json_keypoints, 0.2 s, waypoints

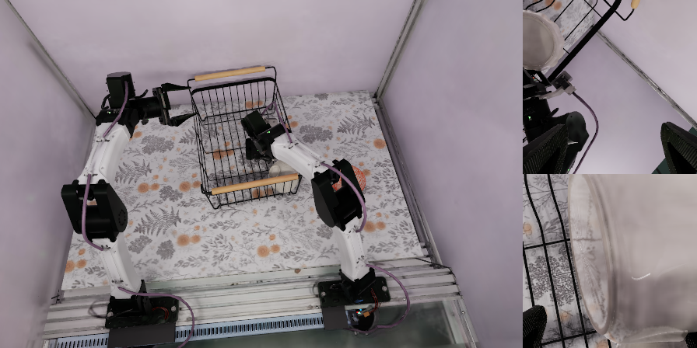R 460 -101 100, 48 -8 -88, -10 -99 4, 93. L 523 127 296, 35 -90 -25, 69 7 72, 70. Camera -128 -38 1000, 48 -3 -87, -9 -100 -2
{"right": {"points": [402.9, -91.6, 204.9, 465.4, -44.4, 97.7, 454.6, -157.2, 101.8]}, "left": {"points": [481.0, 235.5, 326.3, 554.3, 130.3, 328.3, 491.6, 124.1, 263.6]}}

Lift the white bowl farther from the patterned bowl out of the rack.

{"right": {"points": [400.1, -91.2, 224.9, 465.8, -34.7, 124.3, 459.4, -148.0, 120.6]}, "left": {"points": [481.1, 235.4, 326.1, 554.3, 130.3, 327.9, 491.6, 124.1, 263.5]}}
